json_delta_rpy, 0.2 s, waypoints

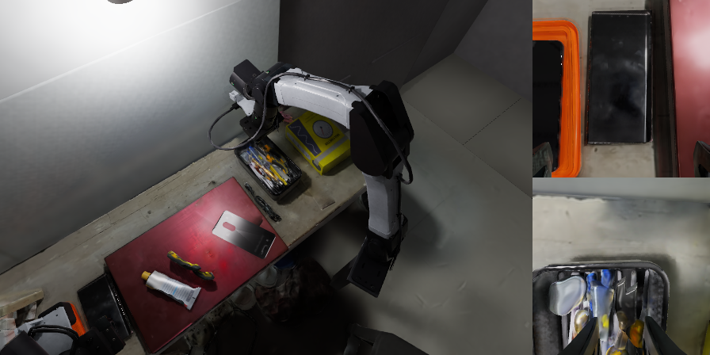R 430 -412 95, 23 -7 -97, -30 -95 0, 29. L 441 188 119, 47 -19 -86, -38 -92 0, 85. Camera 152 3 759, 25 -41 -88, -86 -52 0

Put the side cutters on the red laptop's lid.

{"right": {"position": {"x": -0.3, "y": -2.2, "z": -13.2}, "rotation": {"roll": 0.0, "pitch": -0.2, "yaw": -2.3}, "grip": 0.31}, "left": {"position": {"x": -0.1, "y": 0.0, "z": 0.1}}}
